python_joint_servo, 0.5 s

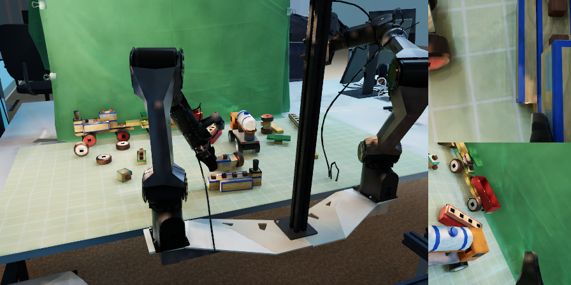R joints -26 50 -59 67 66 -117, 257 -210 383, 79 54 -29, 55 -41 73, 51. L joints -18 77 -38 -38 54 103, 176 125 82, -5 -50 -86, -99 15 -2, 31. Camera -689 424 499, 88 -31 -36, -33 -94 0
right.servo_j([-0.455, 0.865, -1.024, 1.167, 1.158, -2.039])
right.gripper.move(0.051)
left.servo_j([-0.320, 1.351, -0.662, -0.660, 0.942, 1.796])
left.gripper.move(0.031)

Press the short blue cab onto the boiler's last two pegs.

right.servo_j([-0.455, 0.868, -1.024, 1.167, 1.158, -2.039])
right.gripper.move(0.052)
left.servo_j([-0.308, 1.375, -0.642, -0.678, 0.921, 1.821])
left.gripper.move(0.019)
